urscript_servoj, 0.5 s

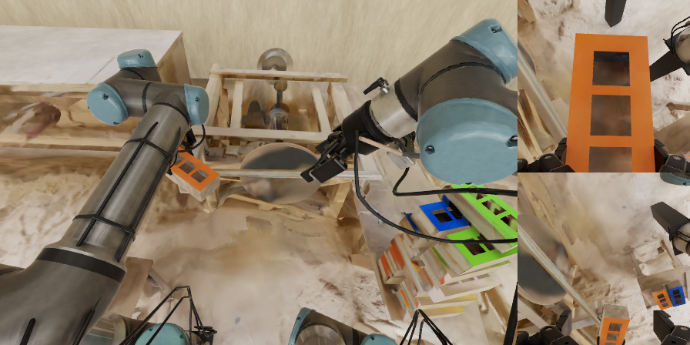R joints 70 -121 86 -59 -57 -84, 299 -63 532, 23 49 -84, -91 42 0, 87. L joints 83 -94 88 -80 -98 -64, 446 291 356, -9 -13 -99, -84 54 1, 82. Camera -71 37 896, 68 2 -73, 4 -100 1
servoj([1.2177, -2.1123, 1.5055, -1.0235, -0.9965, -1.4652]) # right
rq_move(2) # right
servoj([1.4480, -1.6482, 1.5422, -1.3930, -1.7145, -1.1099]) # left
rq_move(16) # left

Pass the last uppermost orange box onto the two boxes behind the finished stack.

rq_move(0) # right
servoj([1.0635, -1.7062, 1.4195, -1.2997, -1.7754, -1.5848]) # left
rq_move(50) # left
